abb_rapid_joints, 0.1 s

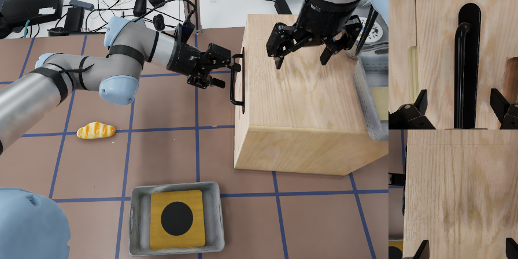R joints 93 -87 80 -84 -92 2, 509 -229 387, 1 -2 -100, 3 -100 2, 89. L joints -100 -119 -91 -55 26 -9, 584 -105 253, -10 -88 -46, -1 -46 89, 77. Camera 175 -26 807, 42 4 -91, -2 -100 -5
T_ROB_R: MoveAbsJ [92.8,-87.5,80.3,-84.1,-92.3,2.0], vmax, fine, tool0;
T_ROB_R: g_MoveTo 88.6;
T_ROB_L: MoveAbsJ [-99.6,-118.6,-90.9,-54.9,26.2,-9.1], vmax, fine, tool0;
T_ROB_L: g_MoveTo 77.1;

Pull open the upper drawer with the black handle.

T_ROB_L: g_MoveTo 35.9;
